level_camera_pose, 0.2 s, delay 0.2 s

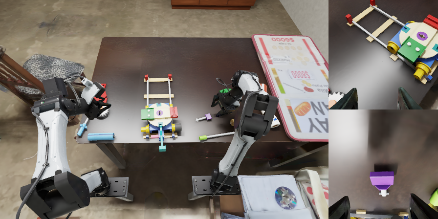R 284 775 458, -37 93 -6, 25 3 -97, 59. L -235 596 385, 55 62 56, 71 0 -70, 41. Camera 843, 1 86 51, 100 -2 0
R571694364463593494525503403059 L441649346555562556571500430041

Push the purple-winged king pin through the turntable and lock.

R570693363461592492526502403060
